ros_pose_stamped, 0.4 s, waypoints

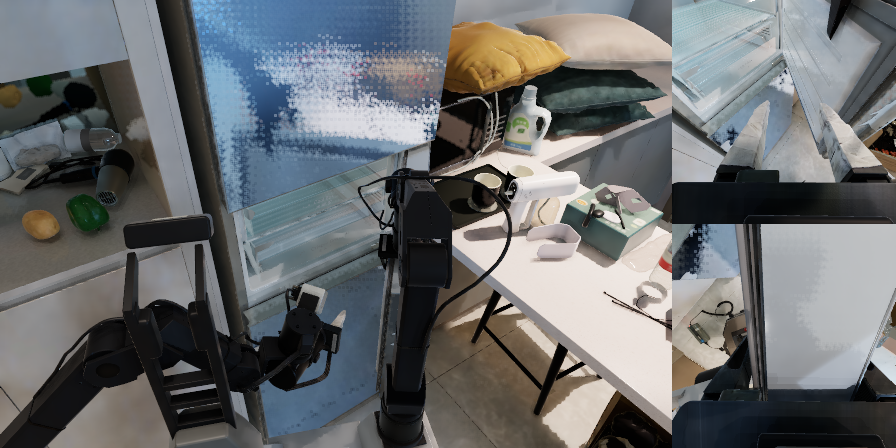R 234 -404 6, 21 -13 -97, -36 -93 4, 74. L 157 -223 -4, 79 -55 -27, -57 -82 -1, 51. Camera -436 -106 709, 76 -17 -63, -22 -98 0
right_pose: {position: {x: 0.2336, y: -0.4037, z: 0.0058}, orientation: {x: 0.975, y: -0.182, z: 0.118, w: 0.043}}
right_gripper: {position: 0.0739}
left_pose: {position: {x: 0.1574, y: -0.2225, z: -0.0036}, orientation: {x: 0.758, y: -0.241, z: 0.579, w: 0.178}}
left_gripper: {position: 0.0510}

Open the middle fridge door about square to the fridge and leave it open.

right_pose: {position: {x: 0.2101, y: -0.4660, z: 0.0101}, orientation: {x: 0.984, y: -0.119, z: 0.120, w: 0.064}}
right_gripper: {position: 0.0815}
left_pose: {position: {x: 0.1572, y: -0.2223, z: -0.0032}, orientation: {x: 0.758, y: -0.241, z: 0.579, w: 0.179}}
left_gripper: {position: 0.0521}
